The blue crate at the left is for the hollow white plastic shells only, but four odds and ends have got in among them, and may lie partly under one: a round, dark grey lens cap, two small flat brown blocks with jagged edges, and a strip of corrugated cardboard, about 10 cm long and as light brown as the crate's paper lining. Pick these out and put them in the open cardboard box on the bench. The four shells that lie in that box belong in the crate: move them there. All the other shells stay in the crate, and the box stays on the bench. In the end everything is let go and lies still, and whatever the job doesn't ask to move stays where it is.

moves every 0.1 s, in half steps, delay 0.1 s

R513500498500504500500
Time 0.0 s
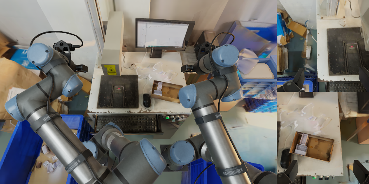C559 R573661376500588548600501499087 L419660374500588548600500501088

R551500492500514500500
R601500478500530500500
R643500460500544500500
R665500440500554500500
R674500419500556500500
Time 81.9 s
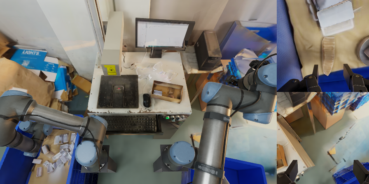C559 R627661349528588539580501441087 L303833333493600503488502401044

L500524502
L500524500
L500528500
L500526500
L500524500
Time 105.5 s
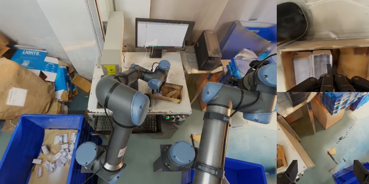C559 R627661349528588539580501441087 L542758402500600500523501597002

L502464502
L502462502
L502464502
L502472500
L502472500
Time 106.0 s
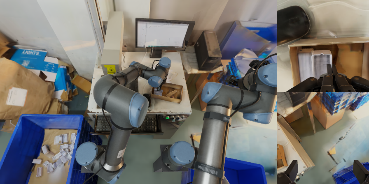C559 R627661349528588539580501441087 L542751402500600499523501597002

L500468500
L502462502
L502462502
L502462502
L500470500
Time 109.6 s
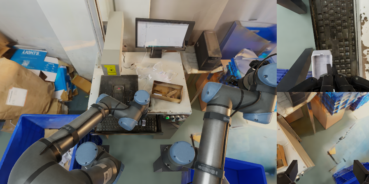C559 R627661349528588539580501441087 L501735336500600500503500600002

L397516583500448500498
L382516580500444500498
L371516574500440500498
L358518565502436500498
L350520555502434500498
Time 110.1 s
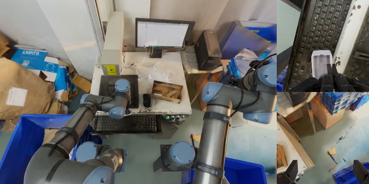C559 R627661349528588539580501441087 L474739354500600500458500591002

L340520543500432500498
L337520528500430500498
L334518513500428500498
L337520497500428500498
L338520483500430500498
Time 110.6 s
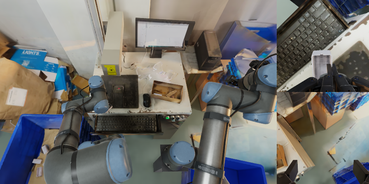C559 R627661349528588539580501441087 L437744360500600500416500555002

L347520469500432500498
L354518456500432500498
L365518444500434500498
L376516436500436500498
L389516432500440500498
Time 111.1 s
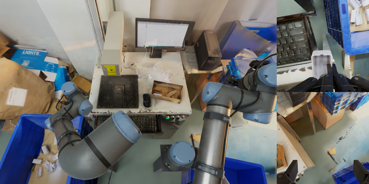C559 R627661349528588539580501441087 L404748350500600500400500504002

L404514431500444500498
L416514430500450500498
L430512433500454500498
L441512439500460500498
L454510446500466500498
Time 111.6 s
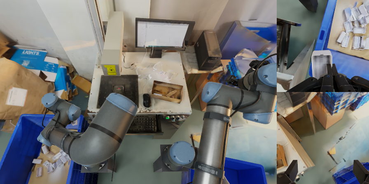C559 R627661349528588539580501441087 L385751334500600500406500465002

L464508454500472500498
L476506467500480500498
L486504481500488500498
L493502493
hold
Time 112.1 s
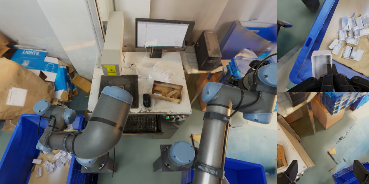C559 R627661349528588539580501441087 L380752327500600500412500452002

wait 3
L494500501
L481500504
L458502508502498500498
L434506511
L411514515502496502498
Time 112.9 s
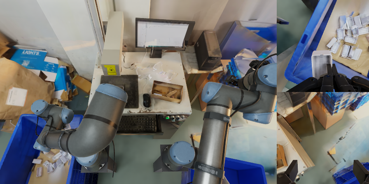C559 R627661349528588539580501441087 L373753329500600500413500451002

L394524517
L380538518502496502498
L370554516502496500498
L362572517504494501498
L361590512504494501498
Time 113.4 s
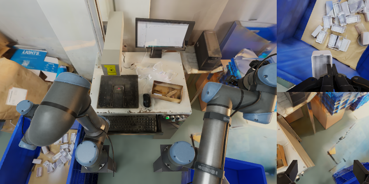C559 R627661349528588539580501441087 L346763333499600502415500448002

L363608509504494501498
L373626505
L383638503502496500498
L396648499502496502498
L413650495502494502498
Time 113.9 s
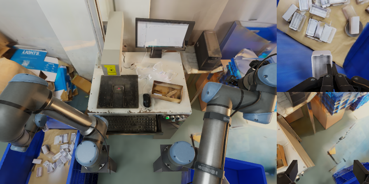C559 R627661349528588539580501441087 L317791334497600504417500445002

L430650492
L447640489502496500498
L461626490
L475606491504498501498
L483580492
